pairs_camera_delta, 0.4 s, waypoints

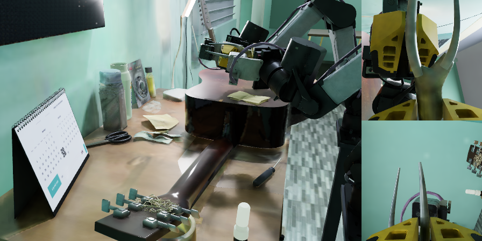R 118 -169 858, -39 19 -90, -21 93 29, 10. L 189 -166 839, -23 -55 80, 8 -83 -55, 22. Camera 433, 1 -93 -36

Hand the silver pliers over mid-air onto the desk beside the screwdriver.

R: position x=+1 y=+0 z=-2 rotation rx=+0.4 ry=-0.9 rz=+0.3 grip=+15 | L: position x=+0 y=+1 z=+0 rotation rx=-0.1 ry=+0.2 rz=-0.2 grip=-9
